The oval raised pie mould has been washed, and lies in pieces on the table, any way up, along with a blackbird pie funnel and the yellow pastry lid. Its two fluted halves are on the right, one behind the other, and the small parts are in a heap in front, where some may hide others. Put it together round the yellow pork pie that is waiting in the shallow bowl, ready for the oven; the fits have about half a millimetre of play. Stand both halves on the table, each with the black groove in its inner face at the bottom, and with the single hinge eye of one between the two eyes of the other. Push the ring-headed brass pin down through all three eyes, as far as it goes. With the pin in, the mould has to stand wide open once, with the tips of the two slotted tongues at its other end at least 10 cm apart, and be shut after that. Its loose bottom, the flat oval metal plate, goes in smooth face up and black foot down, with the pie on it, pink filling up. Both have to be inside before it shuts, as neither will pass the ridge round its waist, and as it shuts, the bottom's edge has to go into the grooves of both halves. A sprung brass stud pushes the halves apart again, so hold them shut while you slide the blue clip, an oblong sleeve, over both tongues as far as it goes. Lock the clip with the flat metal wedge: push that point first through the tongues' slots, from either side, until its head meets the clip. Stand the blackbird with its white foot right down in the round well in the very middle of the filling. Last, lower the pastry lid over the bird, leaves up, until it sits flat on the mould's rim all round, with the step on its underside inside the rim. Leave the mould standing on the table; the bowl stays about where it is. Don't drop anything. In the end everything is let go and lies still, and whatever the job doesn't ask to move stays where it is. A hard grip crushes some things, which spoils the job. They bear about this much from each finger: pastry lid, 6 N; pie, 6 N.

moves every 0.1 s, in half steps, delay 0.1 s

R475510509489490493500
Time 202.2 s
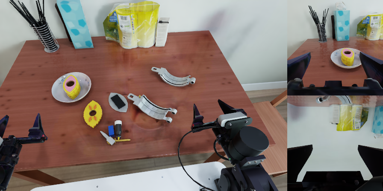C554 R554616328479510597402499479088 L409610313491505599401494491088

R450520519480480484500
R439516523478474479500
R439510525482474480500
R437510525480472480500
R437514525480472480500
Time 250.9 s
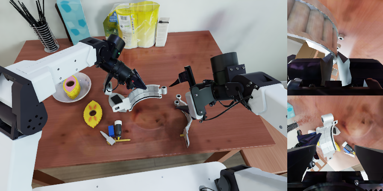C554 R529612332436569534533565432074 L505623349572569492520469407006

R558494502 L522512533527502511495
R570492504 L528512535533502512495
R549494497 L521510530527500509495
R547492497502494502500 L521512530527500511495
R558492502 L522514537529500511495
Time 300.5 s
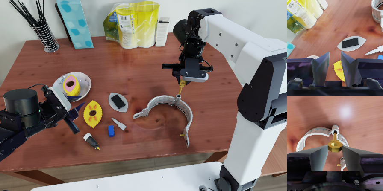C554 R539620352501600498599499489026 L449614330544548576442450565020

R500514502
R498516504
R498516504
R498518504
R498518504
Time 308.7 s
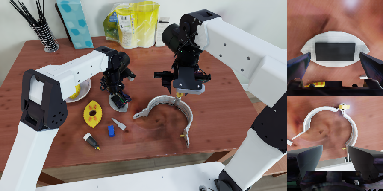C554 R531613336501600498599498489048 L472653356500600500440500580088

L502508504
L502506502500500500460
L502502502500500500460
L500500502500500500460
L500500500500500500460
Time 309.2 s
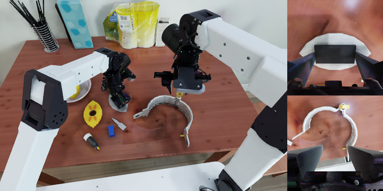C554 R531613336501600498599498489048 L472654356500600500440500580072

L500500500500500500460
L500500500500500500460
hold
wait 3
R494502501498506516540 L500476500
R485504504499510530540 L500450500
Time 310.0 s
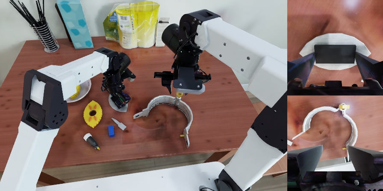C554 R530614336499600497599501488062 L472654356500600500440500580072

R479504508500512540526 L506432499501502490490
R479504510500512540507 L511428493500502484490
R477502509499512542500 L523440491501506470490
R477502509501512542500 L531452489502508460490
R477500509501512542500 L537464490501510452490
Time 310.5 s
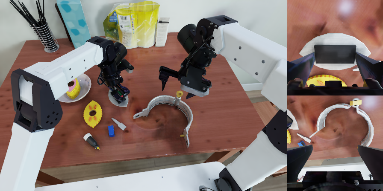C554 R527615337468595497592531476088 L475642354514599499442509581072

R477500511501514542500 L541464495504508450490
R477500511501514542500 L543460495504508450490
R477500511501514542500 L545458493506510450490
R476498513501514544500 L545456493506510448490
R476496513501514544500 L543454493506510448490
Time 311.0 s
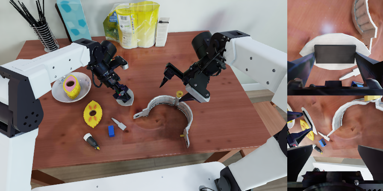C554 R523616338439579502575558467088 L482637351547588497452528583072

R478496514501516544500 L543454495506510448490
R479494512501516544500 L543452493506510448490
R478494514501514542500 L543452493506510448490
R480494514501514542500 L543448493506510446490
R480494514499514544500 L541448493504510446490
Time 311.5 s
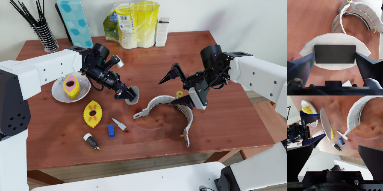C554 R519617339418556510548577459088 L490631349575566495469542585072

R480492514499514544500 L539446490504510446490
R480490514501514544500 L539446490506510448490
R482488514501516544500 L539444490506510448490
R484486514502514540500 L535444490508510451490
R488484515502512536500 L531448489507510455490
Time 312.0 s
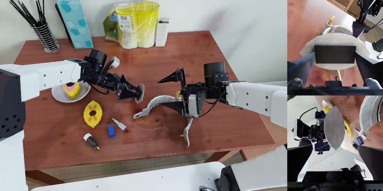C554 R516618340406527520516587454088 L497625347593537491489550586072

R491488511503510530500 L525452493506510462490
R493488507502506518500 L517460496507508475490
R493488505502504514500 L513468493506506481490
R494494503500504514500 L513474491504506480490
R494496503500506518500 L515472492505508476490
